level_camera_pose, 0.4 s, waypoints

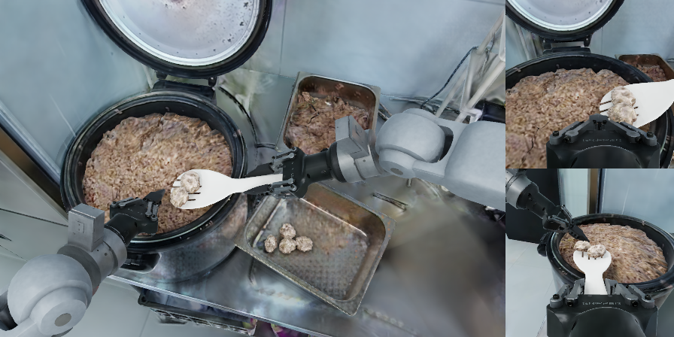R -7 619 338, -84 54 8, 8 -1 100, 33. L -180 656 340, 28 54 79, 94 0 -33, 0. Camera 951, 0 86 51, 100 0 0
R498655335416554508508499600033 L455664335528554579594500467000

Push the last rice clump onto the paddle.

R499654335414550509509498600000 L453662335528554580595500468000
